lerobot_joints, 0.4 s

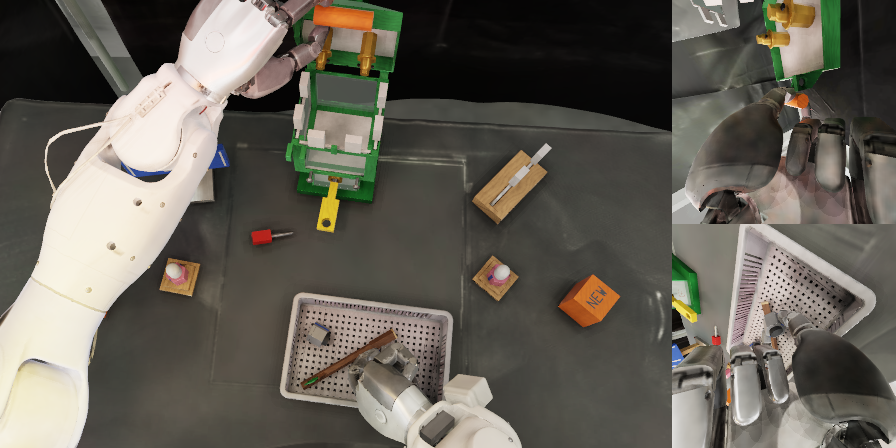R joints 0 -41 50 125 139 12 27, 320 -63 45, 66 -13 -74, -36 -92 -15, 26, tips -47 -76 198, -45 -112 198, -25 -77 96, -5 -80 91, 13 -87 82. L joints 68 -25 37 62 -120 -25 18, 659 31 378, 60 -70 -39, 49 -6 87, 18, tips -43 82 193, -43 109 194, -25 77 98, -4 79 93, 14 85 83. Camera 237 13 950, 30 0 -95, 1 -100 0
{"right_j1.pos": 0.1, "right_j2.pos": -40.7, "right_j3.pos": 49.5, "right_j4.pos": 124.8, "right_j5.pos": 138.6, "right_j6.pos": 12.0, "right_j7.pos": 27.4, "right_grip.pos": 27, "right_thumb_x.pos": -47.1, "right_thumb_y.pos": -76.5, "right_thumb_z.pos": 197.7, "right_index_x.pos": -45.4, "right_index_y.pos": -111.6, "right_index_z.pos": 198.0, "right_middle_x.pos": -25.5, "right_middle_y.pos": -77.4, "right_middle_z.pos": 96.4, "right_ring_x.pos": -5.2, "right_ring_y.pos": -80.4, "right_ring_z.pos": 90.8, "right_little_x.pos": 12.8, "right_little_y.pos": -86.6, "right_little_z.pos": 81.5, "left_j1.pos": 68.3, "left_j2.pos": -25.0, "left_j3.pos": 37.2, "left_j4.pos": 61.6, "left_j5.pos": -120.0, "left_j6.pos": -24.7, "left_j7.pos": 18.3, "left_grip.pos": 19, "left_thumb_x.pos": -42.6, "left_thumb_y.pos": 81.5, "left_thumb_z.pos": 193.4, "left_index_x.pos": -42.6, "left_index_y.pos": 108.9, "left_index_z.pos": 194.0, "left_middle_x.pos": -25.3, "left_middle_y.pos": 77.1, "left_middle_z.pos": 97.9, "left_ring_x.pos": -4.0, "left_ring_y.pos": 79.0, "left_ring_z.pos": 93.2, "left_little_x.pos": 14.3, "left_little_y.pos": 84.8, "left_little_z.pos": 82.5}

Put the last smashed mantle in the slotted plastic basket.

{"right_j1.pos": -1.1, "right_j2.pos": -39.3, "right_j3.pos": 49.6, "right_j4.pos": 121.7, "right_j5.pos": 136.7, "right_j6.pos": 9.4, "right_j7.pos": 25.3, "right_grip.pos": 14, "right_thumb_x.pos": -47.3, "right_thumb_y.pos": -76.2, "right_thumb_z.pos": 197.8, "right_index_x.pos": -45.3, "right_index_y.pos": -111.4, "right_index_z.pos": 197.9, "right_middle_x.pos": -25.5, "right_middle_y.pos": -77.4, "right_middle_z.pos": 96.4, "right_ring_x.pos": -5.2, "right_ring_y.pos": -80.3, "right_ring_z.pos": 90.8, "right_little_x.pos": 12.8, "right_little_y.pos": -86.6, "right_little_z.pos": 81.5, "left_j1.pos": 68.3, "left_j2.pos": -25.0, "left_j3.pos": 37.2, "left_j4.pos": 61.6, "left_j5.pos": -120.0, "left_j6.pos": -24.7, "left_j7.pos": 18.3, "left_grip.pos": 0, "left_thumb_x.pos": -42.6, "left_thumb_y.pos": 81.3, "left_thumb_z.pos": 193.6, "left_index_x.pos": -42.5, "left_index_y.pos": 108.7, "left_index_z.pos": 193.9, "left_middle_x.pos": -25.3, "left_middle_y.pos": 77.0, "left_middle_z.pos": 98.0, "left_ring_x.pos": -4.1, "left_ring_y.pos": 79.0, "left_ring_z.pos": 93.1, "left_little_x.pos": 14.3, "left_little_y.pos": 84.8, "left_little_z.pos": 82.5}
